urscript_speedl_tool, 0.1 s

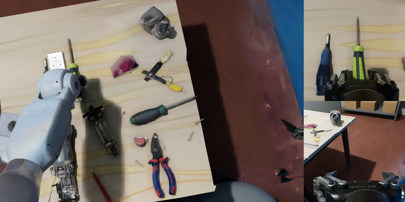R 416 1148 268, -51 60 62, 79 4 61, 103. L -245 1216 367, -6 94 33, 98 0 19, 47. Camera 1242, 0 97 25, 100 0 0

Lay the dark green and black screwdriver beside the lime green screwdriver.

speedl(in_tool([0.000, 0.000, 0.000, 0.00, 0.00, 0.00]), a=5) # right
rq_move(0) # right
speedl(in_tool([0.029, 0.067, -0.221, -0.18, 0.02, 0.45]), a=5) # left
rq_move(138) # left
